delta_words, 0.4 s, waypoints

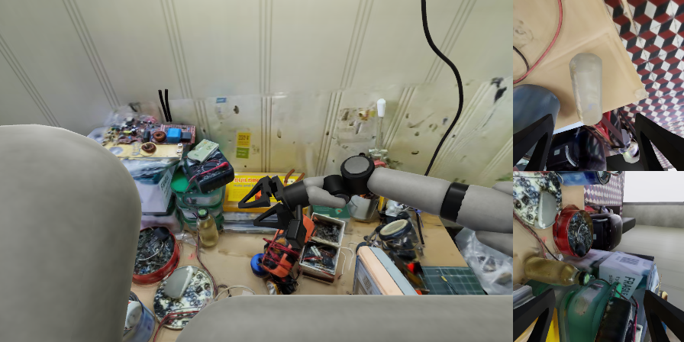R -17 473 329, -90 41 -11, -42 -91 0, 73. L -267 586 -9, -21 97 13, -50 1 -86, 69. Base. Camera 720, -1 72 70, 100 1 0

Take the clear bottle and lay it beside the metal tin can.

done
